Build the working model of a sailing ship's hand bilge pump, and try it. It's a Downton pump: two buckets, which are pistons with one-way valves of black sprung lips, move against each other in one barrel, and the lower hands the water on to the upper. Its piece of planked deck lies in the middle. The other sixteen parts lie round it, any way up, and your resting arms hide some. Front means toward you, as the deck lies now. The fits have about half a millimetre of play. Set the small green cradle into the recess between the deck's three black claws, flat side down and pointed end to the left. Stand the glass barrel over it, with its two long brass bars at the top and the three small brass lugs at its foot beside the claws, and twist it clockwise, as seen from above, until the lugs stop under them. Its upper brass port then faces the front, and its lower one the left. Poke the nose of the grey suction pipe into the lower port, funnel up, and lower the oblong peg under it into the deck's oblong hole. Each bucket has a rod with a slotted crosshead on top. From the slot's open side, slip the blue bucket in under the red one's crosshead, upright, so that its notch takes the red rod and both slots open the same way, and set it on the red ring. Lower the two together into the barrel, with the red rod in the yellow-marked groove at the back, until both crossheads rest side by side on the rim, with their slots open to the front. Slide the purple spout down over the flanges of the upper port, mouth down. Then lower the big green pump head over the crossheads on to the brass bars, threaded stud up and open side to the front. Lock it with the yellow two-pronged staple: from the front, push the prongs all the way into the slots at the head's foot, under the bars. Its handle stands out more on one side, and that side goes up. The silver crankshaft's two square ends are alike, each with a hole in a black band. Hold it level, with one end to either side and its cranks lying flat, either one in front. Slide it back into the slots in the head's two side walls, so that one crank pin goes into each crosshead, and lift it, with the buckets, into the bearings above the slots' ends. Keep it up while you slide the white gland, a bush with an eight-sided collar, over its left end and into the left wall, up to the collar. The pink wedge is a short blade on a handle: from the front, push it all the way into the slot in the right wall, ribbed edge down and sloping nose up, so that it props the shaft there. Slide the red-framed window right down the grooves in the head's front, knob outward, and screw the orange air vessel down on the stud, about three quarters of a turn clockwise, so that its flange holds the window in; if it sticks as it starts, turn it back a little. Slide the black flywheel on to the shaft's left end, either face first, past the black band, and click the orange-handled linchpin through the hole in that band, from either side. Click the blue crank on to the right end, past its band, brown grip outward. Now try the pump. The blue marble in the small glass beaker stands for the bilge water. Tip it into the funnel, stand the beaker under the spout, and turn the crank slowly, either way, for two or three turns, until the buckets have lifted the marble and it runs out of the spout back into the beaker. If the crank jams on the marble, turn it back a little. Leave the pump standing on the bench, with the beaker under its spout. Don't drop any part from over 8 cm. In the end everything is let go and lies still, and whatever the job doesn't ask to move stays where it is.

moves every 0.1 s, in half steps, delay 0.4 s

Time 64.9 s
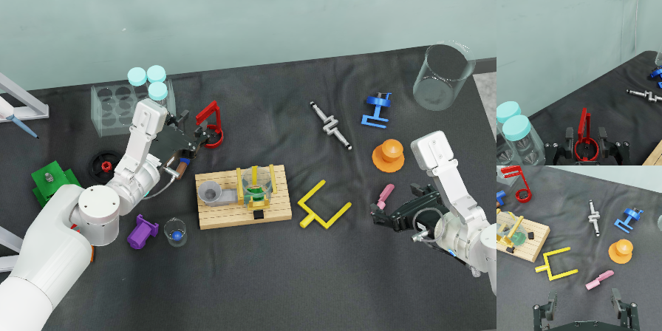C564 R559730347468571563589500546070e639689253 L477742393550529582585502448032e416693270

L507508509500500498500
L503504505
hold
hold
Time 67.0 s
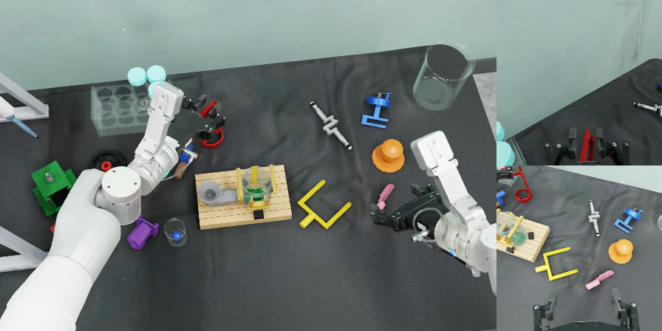C564 R559730347468571563589500546070e639689253 L483746404550526583586499448024e429698279

L502500500500500500476
L502500500500500500476
L500500500500500500486
L500502500500500500495
L500502500500500500495
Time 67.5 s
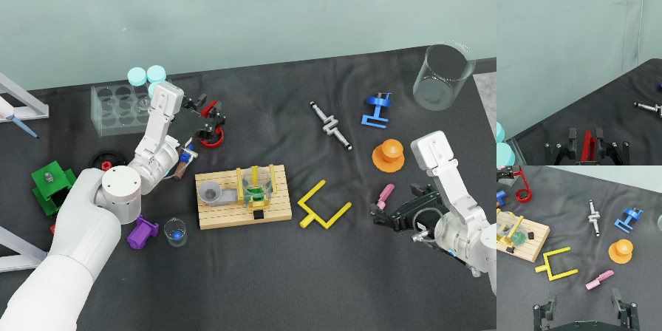C564 R559730347468571563589500546070e639689253 L483746404550526583586500448014e430698279

L500500498500500500495
hold
hold
L498490500
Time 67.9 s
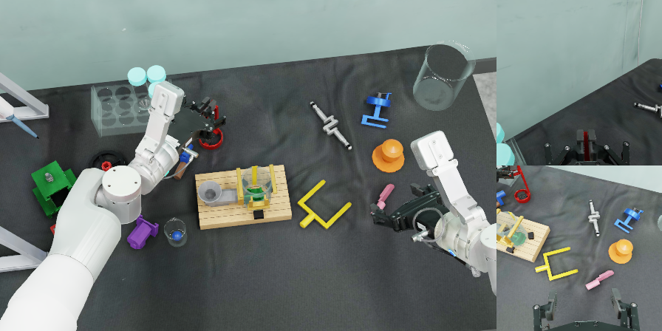C564 R559730347468571563589500546070e639689253 L483746404550526583586500448005e430698279

L498478500
L500466502
L499462504
L500474502
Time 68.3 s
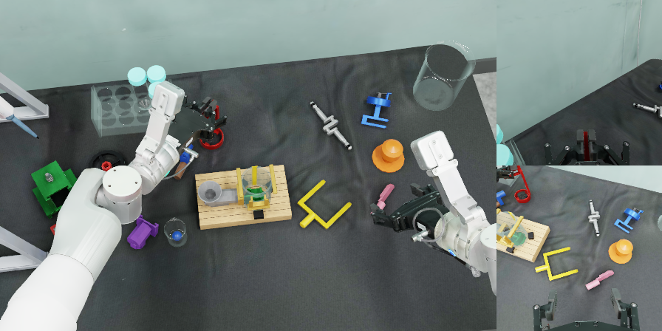C564 R559730347468571563589500546070e639689253 L483745404550527582586500448005e429698279

L498486502
L500494502
L500494502
L500494502
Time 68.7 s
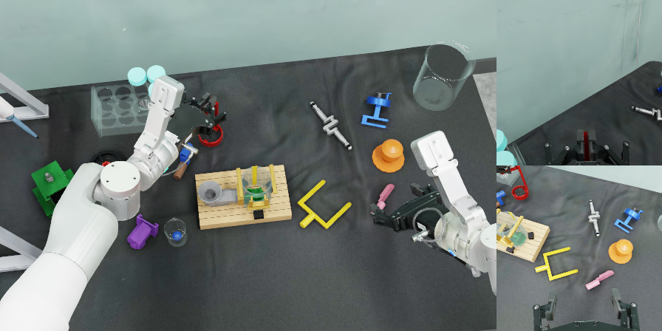C564 R559730347468571563589500546070e639689253 L483741404550527582585500448005e427696279

L500494502
L500496502
hold
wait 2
R502512525500506500460 L500476498500496500495
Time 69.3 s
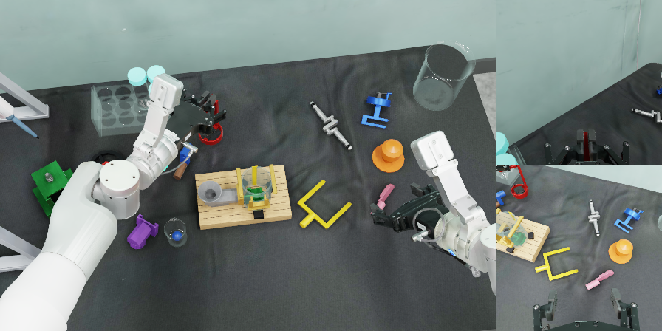C564 R559730347468571563589500546070e639690253 L483740404550526582586500448005e427696278

R502522547500512500460 L503454496500494500495
R497528562500518500461 L512438488502488500495
R495528566500520502480 L520440479502484500495
R493528564500520502491 L529446471502486498495
R495526566500524500500 L533452463502482498495
